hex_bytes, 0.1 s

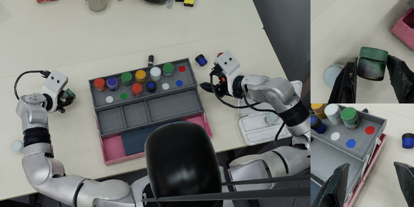R 155 813 412, -59 65 48, 70 13 70, 55. L -271 890 396, 34 76 55, 85 1 -53, 35. Camera 950, 0 92 38, 100 0 0

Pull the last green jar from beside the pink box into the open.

75F86075575F81286052D752833771805892796BAB
